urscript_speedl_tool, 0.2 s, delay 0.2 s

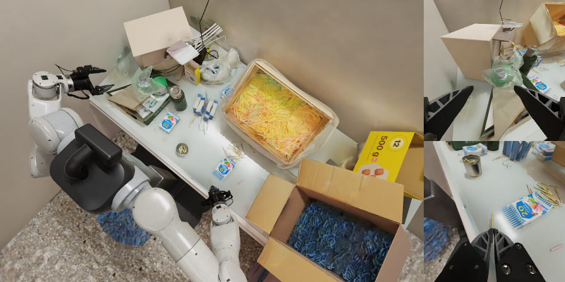R -1 1190 -7, -21 79 57, 93 -1 36, 3. L -499 999 502, 70 58 41, 51 0 -86, 82. Camera 1231, 0 98 20, 100 0 0

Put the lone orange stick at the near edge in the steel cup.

speedl(in_tool([0.202, -0.051, 0.030, 0.10, -0.62, -0.17]), a=5) # right
rq_move(255) # right
speedl(in_tool([0.000, 0.000, 0.000, 0.00, 0.00, 0.00]), a=5) # left
rq_move(0) # left
